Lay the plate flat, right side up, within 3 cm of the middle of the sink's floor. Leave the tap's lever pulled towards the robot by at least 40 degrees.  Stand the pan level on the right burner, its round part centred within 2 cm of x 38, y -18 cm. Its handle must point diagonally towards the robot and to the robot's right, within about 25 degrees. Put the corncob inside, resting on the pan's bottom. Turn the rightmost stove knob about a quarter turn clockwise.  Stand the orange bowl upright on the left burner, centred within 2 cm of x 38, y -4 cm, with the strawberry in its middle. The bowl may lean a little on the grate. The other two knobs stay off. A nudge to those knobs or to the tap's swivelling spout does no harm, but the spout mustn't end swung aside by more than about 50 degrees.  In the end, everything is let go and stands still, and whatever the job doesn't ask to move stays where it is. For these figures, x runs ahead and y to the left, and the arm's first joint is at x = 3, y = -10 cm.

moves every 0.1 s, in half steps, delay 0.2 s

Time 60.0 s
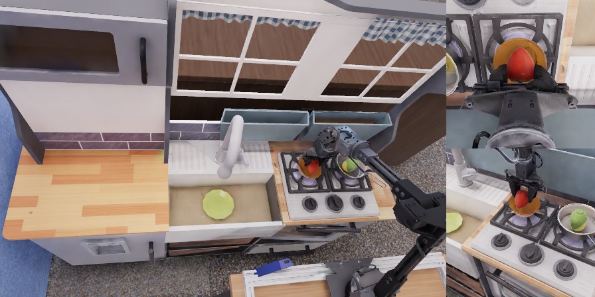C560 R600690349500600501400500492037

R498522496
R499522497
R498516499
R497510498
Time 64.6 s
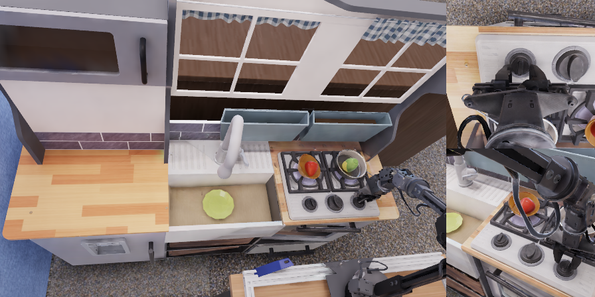C560 R640697326501600501401501490025

R503512499
R503506499500502500475
R503502499500502500475
R501500498500502500488
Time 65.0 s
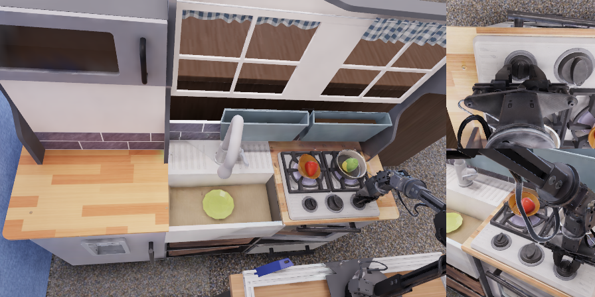C560 R640700326501600501401501490019

R503500499500500500493
R503500499500500500493
R503500499500498500493
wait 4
R501500498498546499493
R501500498498592499493
R500500500500610500493
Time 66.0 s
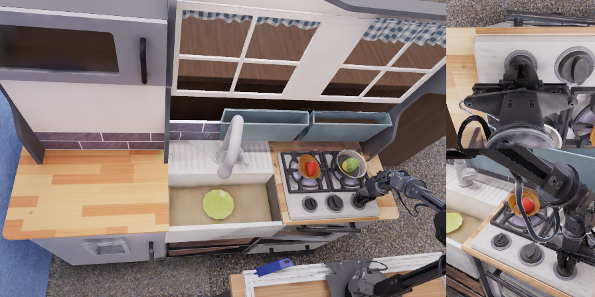C560 R640700326500600501400500497008

R498500499498610499493
R498500499498610499493
R498500499498610499493
R497500501500610500493
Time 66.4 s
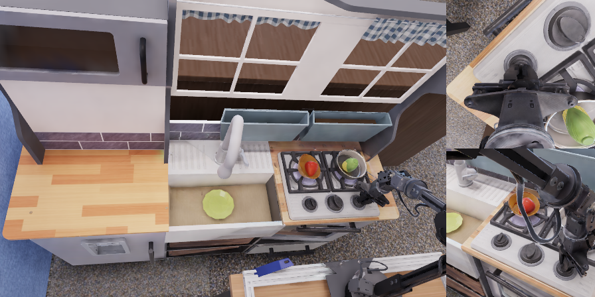C560 R641700326501600501426500567008

R498500499500610500493
R499500502500562500493
R498500503500516500493
hold
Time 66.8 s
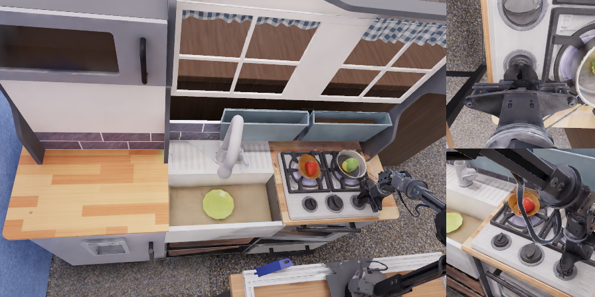C560 R642700326501600500491500600008

hold
R497500501500504500514
R499500502500504500510
R499500502500504500507
hold
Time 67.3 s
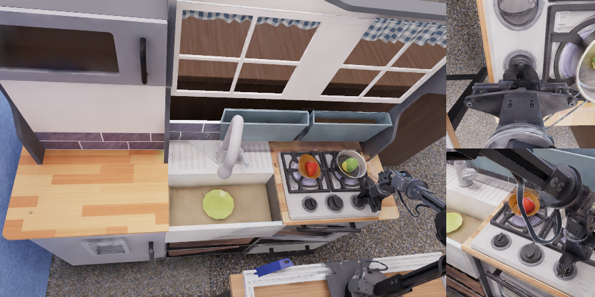C560 R642700326501600500494500600013

hold
hold
R501470503
R501438506503504499500
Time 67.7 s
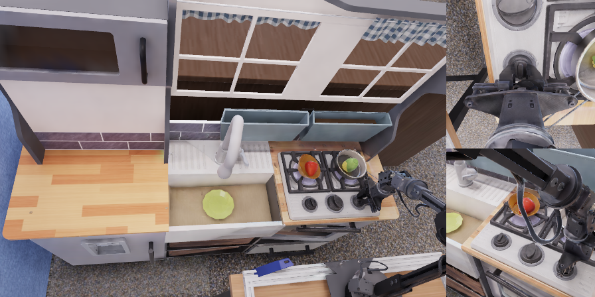C560 R642700326501600500495500600017

R501414496503502499539
R503394495506498499539
R503390492506496499526
R502390490507498497507
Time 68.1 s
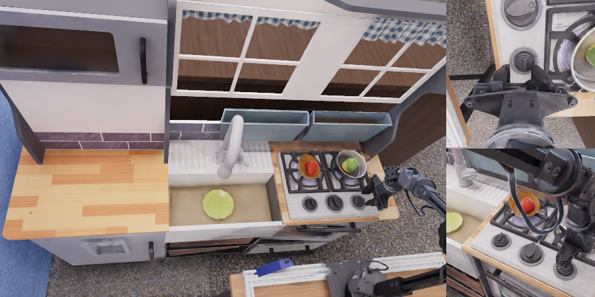C560 R641690324500600497497503600039

R505428493507498497500
R504470501507498497500
R503492499
R501492498
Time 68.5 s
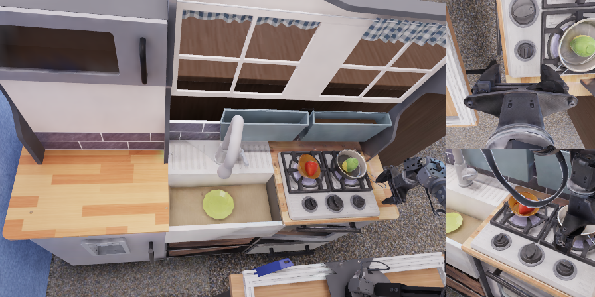C560 R642675323501600500497500600055

R501492498
R502492497
R501494498
R501496498
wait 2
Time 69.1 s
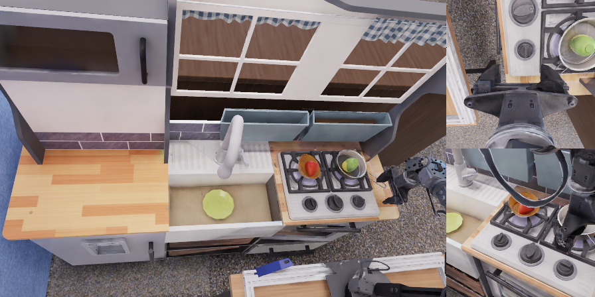C560 R642674323501600501496499600055

hold
hold
hold
hold
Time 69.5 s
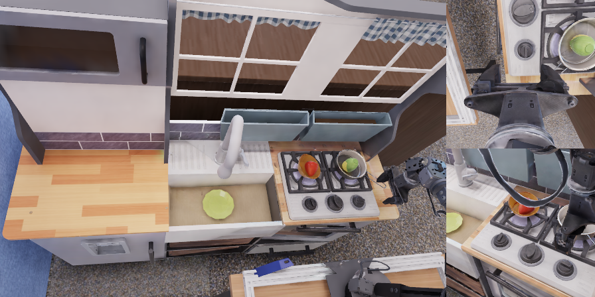C560 R642674323501600501496499600055

hold
hold
hold
hold
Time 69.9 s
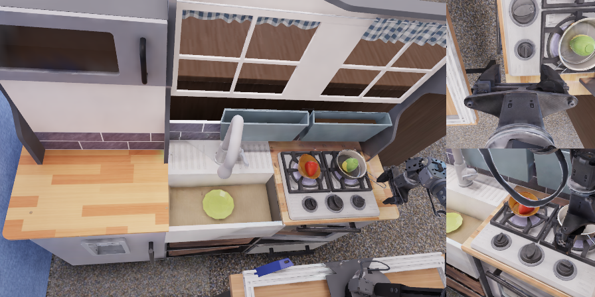C560 R642674323501600501496499600055

hold
hold
hold
hold
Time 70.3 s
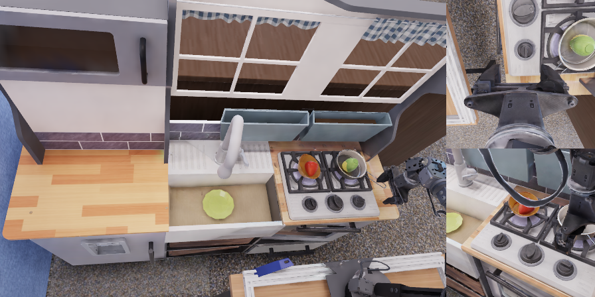C560 R642674323501600501496499600055

done
